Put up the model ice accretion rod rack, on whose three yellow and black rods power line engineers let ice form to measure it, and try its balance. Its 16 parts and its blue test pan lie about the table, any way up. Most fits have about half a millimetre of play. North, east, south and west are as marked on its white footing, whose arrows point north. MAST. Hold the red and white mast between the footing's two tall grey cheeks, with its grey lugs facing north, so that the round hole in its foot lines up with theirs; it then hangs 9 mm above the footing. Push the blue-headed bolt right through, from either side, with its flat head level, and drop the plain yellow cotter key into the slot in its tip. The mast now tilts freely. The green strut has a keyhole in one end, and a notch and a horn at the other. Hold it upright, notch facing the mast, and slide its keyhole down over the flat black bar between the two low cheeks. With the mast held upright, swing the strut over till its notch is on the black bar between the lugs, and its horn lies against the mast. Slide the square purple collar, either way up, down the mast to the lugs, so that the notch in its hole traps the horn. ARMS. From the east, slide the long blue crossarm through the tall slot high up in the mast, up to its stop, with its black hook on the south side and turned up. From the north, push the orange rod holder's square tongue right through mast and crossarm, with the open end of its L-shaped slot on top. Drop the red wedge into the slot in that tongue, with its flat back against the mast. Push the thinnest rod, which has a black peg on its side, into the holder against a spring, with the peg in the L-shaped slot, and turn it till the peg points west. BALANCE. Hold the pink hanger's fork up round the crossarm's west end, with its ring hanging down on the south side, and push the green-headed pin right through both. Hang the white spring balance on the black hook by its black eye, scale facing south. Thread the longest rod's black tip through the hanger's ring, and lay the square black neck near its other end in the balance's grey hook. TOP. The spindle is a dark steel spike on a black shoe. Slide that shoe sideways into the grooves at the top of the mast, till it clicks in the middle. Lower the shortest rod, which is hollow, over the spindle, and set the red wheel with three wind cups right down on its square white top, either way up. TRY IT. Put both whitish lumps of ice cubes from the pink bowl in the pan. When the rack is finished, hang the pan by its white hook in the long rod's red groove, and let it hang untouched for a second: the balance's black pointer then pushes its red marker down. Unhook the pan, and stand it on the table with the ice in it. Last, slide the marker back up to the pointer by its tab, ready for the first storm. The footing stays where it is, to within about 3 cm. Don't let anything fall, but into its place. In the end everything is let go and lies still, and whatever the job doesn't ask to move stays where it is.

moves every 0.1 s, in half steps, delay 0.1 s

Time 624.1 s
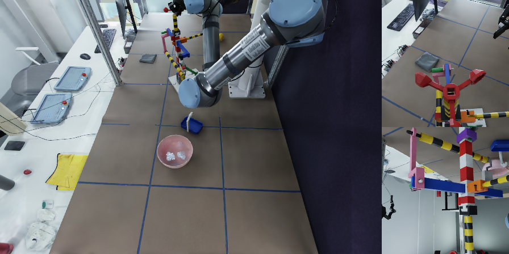C554 R486634584450522416586499448044 L477620526477582553591498542014

L500510498
L500510498
L500510500
L500510500
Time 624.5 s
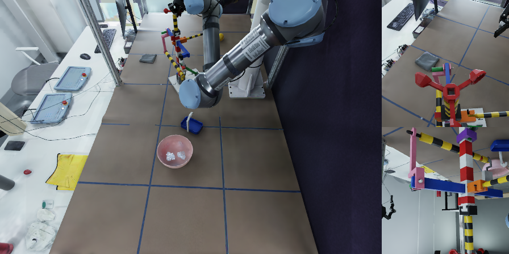C554 R486634584450522416586499448044 L477621526477582553590498543014

L500510500
L500510498
L500510498
L500510498
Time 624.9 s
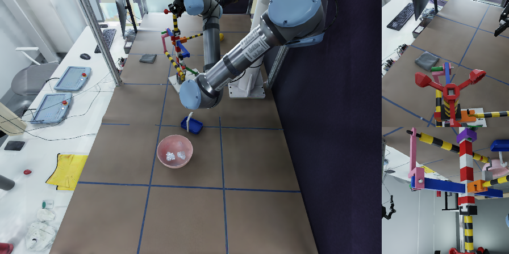C554 R486634584450522416586499448044 L477622526477582553591498542014

L500508498
L500506500
L500504500
hold
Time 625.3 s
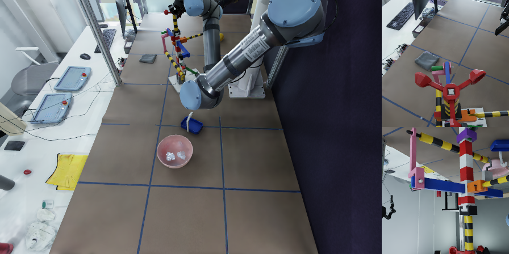C554 R486634584450522416586499448044 L477623526477582553590498543014

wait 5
L500500500498500500523
L500500500498500500523
L500500500498500500523
L502498500500502500523
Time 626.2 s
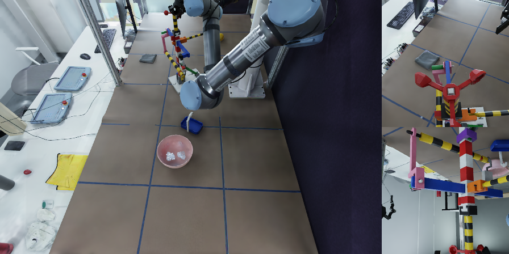C554 R486634584450522416586499448044 L477624526477582552590498543018

L502498500500502500515
hold
hold
hold
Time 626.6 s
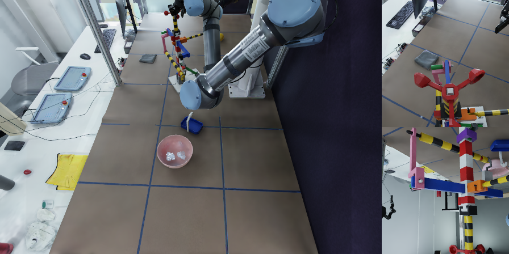C554 R486634584450522416586499448044 L477624526478582552591498542037

hold
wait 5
L504488492
L507474482
L516440461
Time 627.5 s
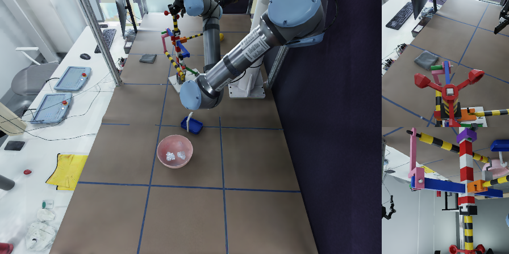C554 R486634584450522416586499448044 L477623526477582552591498542037

L525410445
L527406443
L527410446
L520436463
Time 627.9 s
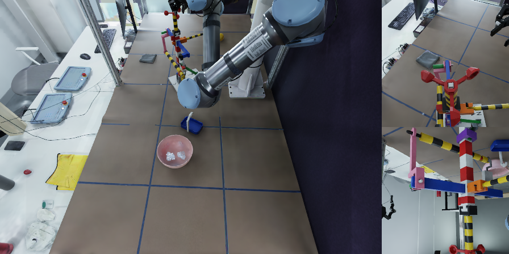C554 R486634584450522416586499448044 L479615520477582552591498542037

L515458477
L509476487
L506488494
L504494498
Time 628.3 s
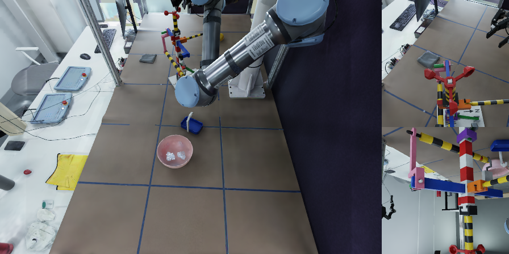C554 R486634584450522416586499448044 L481609516477582552591498542037

L504496500
L502496502
hold
hold
